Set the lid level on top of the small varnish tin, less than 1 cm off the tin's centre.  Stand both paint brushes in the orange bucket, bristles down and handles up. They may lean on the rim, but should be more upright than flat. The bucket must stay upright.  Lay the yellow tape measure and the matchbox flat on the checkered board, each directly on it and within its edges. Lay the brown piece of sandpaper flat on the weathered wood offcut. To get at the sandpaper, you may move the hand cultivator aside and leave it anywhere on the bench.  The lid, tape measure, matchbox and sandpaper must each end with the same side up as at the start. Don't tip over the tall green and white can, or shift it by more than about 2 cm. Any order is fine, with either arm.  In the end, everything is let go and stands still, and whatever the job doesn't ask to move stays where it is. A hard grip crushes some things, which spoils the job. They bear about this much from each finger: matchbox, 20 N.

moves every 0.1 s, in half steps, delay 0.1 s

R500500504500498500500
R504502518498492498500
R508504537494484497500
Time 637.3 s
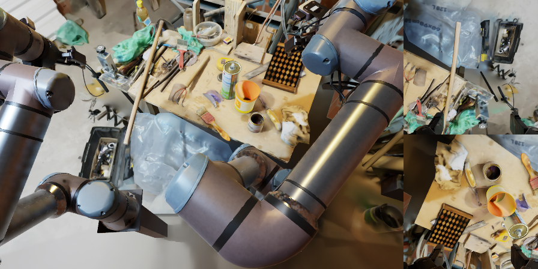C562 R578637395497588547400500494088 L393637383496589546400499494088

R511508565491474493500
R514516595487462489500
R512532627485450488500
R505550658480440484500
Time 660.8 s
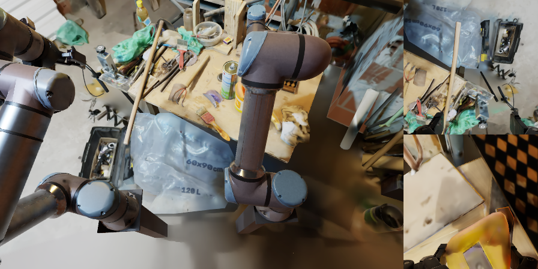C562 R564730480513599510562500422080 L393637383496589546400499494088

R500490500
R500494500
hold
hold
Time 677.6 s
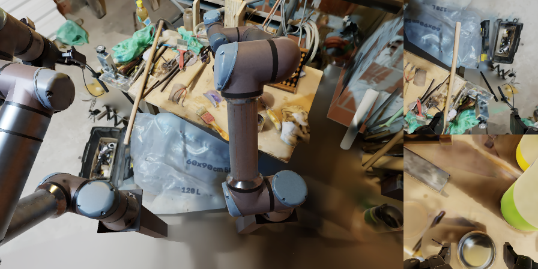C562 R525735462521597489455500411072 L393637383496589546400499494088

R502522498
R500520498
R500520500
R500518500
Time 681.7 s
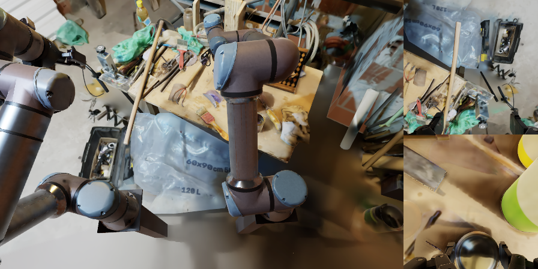C562 R525736461521597488455499411061 L393637383496589546400499494088

R500466504
R500478504
R500484504
R500488504
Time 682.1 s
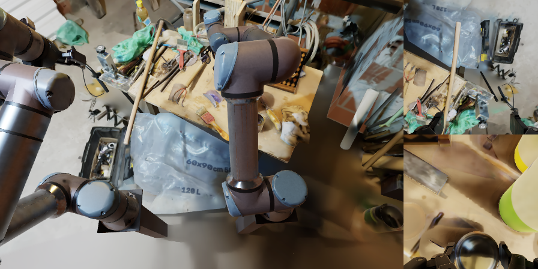C562 R525734461521597488455499411061 L393637383496589546400499494088

R500490504
R500492504
R500494504
hold
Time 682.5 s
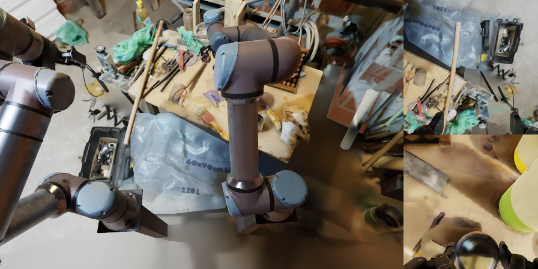C562 R525733462521597489455500411061 L393637383496589546400499494088

hold
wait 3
R528466519
R596382556
R665298581
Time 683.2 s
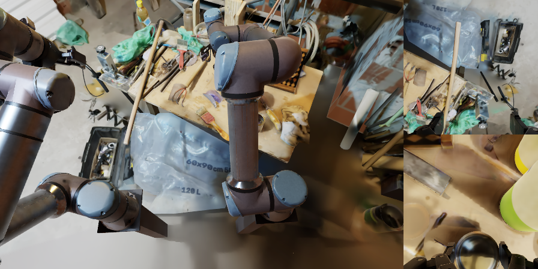C562 R527730463521597489455500411061 L393637383496589546400499494088

R652312572
R651314558
R604372535
R566418519
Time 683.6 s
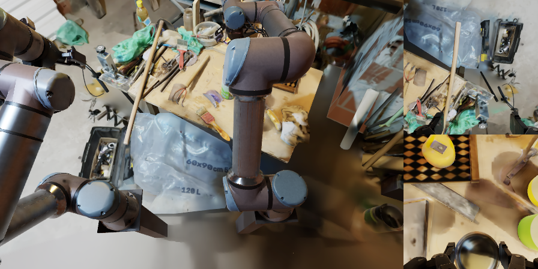C562 R547706473521597489455500411061 L393637383496589546400499494088

R537454510
R519476504
R508488501
R504494500
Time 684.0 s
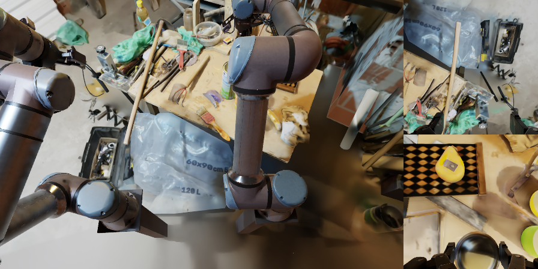C562 R550702473521597489455500411061 L393637383496589546400499494088

hold
hold
hold
R501498492
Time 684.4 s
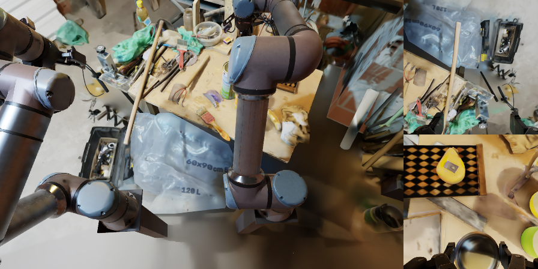C562 R550701473521597489455500411061 L393637383496589546400499494088

R507490471500504500490
R515478436500508500490
R525466395500514500490
R534456350500520500490
R538454307500524500490
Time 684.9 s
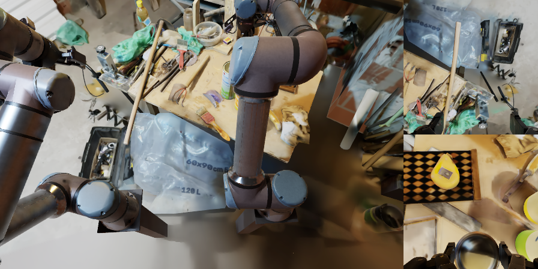C562 R553698465521597489452500413061 L393637383496589546400499494088

R540460270498528500490
R537470241498530500490
R526484292498524500490
R523498280500524500490
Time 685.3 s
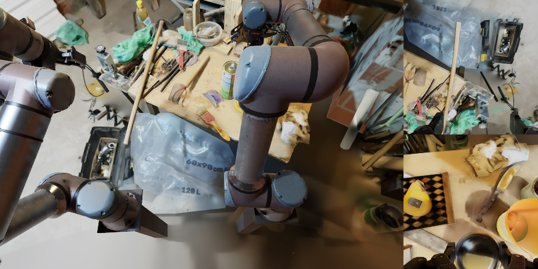C562 R558693438520597486442500419061 L393637383496589546400499494088

R516512273500524500490
R512526257500526500490
R508538254500526500490
R504548270500526500490
